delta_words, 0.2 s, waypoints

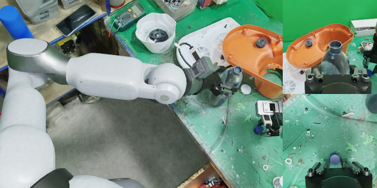R 413 987 245, 0 100 0, 0 0 100, 30. L 287 833 368, 77 58 28, 35 -1 -94, 68. Camera 999, 0 93 36, 100 0 0

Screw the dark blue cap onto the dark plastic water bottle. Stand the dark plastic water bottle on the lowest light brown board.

R left 1 down 1 near 2 tipaway 0 close 18 L left 1 away 1 tipaway 0 close 28
